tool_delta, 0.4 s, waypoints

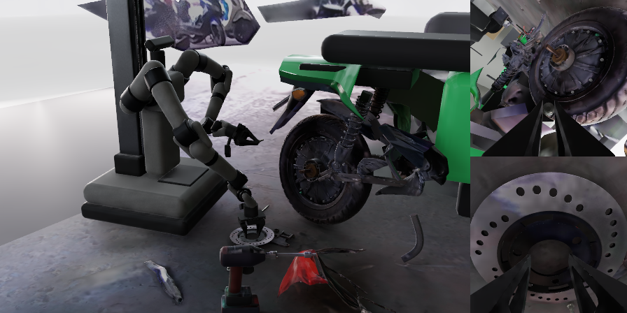R 68 936 1644, 5 100 -2, 97 -5 25, 49. L 88 615 1862, 88 27 -39, 11 67 73, 15. Camera 956, 0 34 94, 100 0 0

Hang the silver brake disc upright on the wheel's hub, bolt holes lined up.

R491503485501498501518 L500500500500500500496
